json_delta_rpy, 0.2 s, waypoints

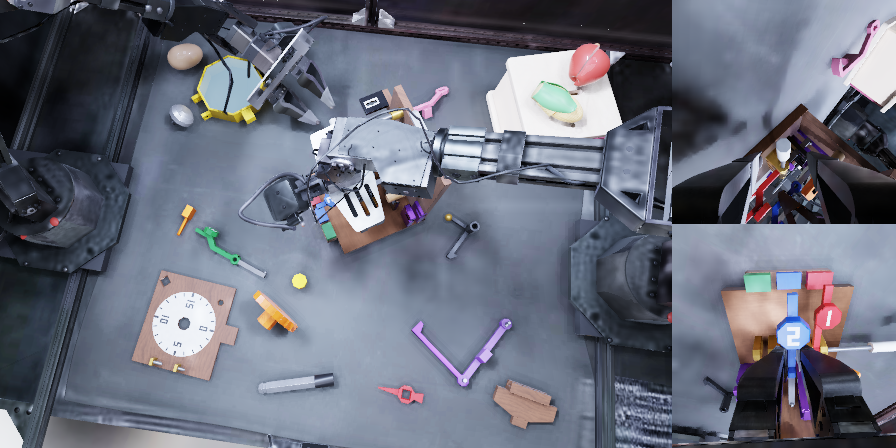R 73 -8 71, 6 -2 -100, 85 52 4, 6. L 220 63 51, -35 -80 -48, 38 -59 71, 34. Camera -128 -18 718, 23 4 -97, 13 -99 -1

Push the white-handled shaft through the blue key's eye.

{"right": {"position": {"x": 2.6, "y": -0.9, "z": -2.9}, "rotation": {"roll": 0.8, "pitch": 2.9, "yaw": -0.3}, "grip": 0.00}, "left": {"position": {"x": -1.8, "y": 1.0, "z": -1.6}, "rotation": {"roll": 0.3, "pitch": 0.5, "yaw": 0.2}, "grip": 0.51}}
